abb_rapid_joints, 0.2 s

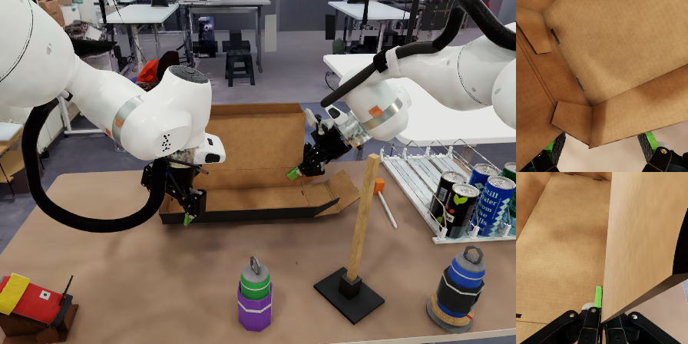R joints -2 40 16 -88 50 125 -115, 690 -110 44, -1 78 -63, 100 5 5, 5. L joints -32 8 4 -124 21 132 -10, 519 196 61, 16 23 -96, -49 -82 -28, 84. Camera -149 53 564, 85 -7 -52, -8 -100 0
T_ROB_R: MoveAbsJ [-1.7,40.1,16.4,-87.8,50.3,124.5,-115.2], vmax, fine, tool0;
T_ROB_R: g_MoveTo 4.7;
T_ROB_L: MoveAbsJ [-31.8,7.8,4.2,-124.3,20.9,132.0,-10.4], vmax, fine, tool0;
T_ROB_L: g_MoveTo 84.4;

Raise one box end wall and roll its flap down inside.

T_ROB_R: MoveAbsJ [-1.7,40.0,16.7,-88.3,50.1,123.2,-115.4], vmax, fine, tool0;
T_ROB_R: g_MoveTo 0.0;
T_ROB_L: MoveAbsJ [-31.8,8.2,4.0,-124.0,20.4,132.6,-9.5], vmax, fine, tool0;
